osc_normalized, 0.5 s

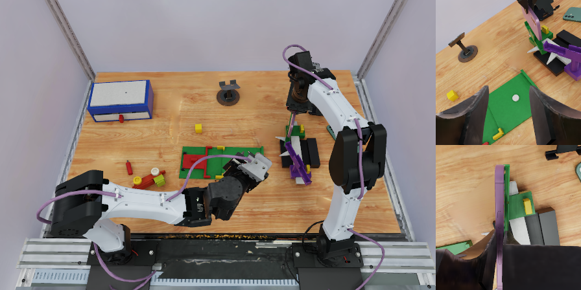R 439 -239 149, 49 -14 -86, -28 -96 0, 8. L 207 -71 229, 87 -49 -9, -49 -81 -32, 42. Camera -196 -4 958, 52 2 -85, 1 -100 -2

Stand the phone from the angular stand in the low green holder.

[0.003, -0.006, -0.005, 0.001, 0.004, 0.001, 1.00, 0.000, 0.000, 0.000, 0.000, 0.000, 0.000, 0.06]
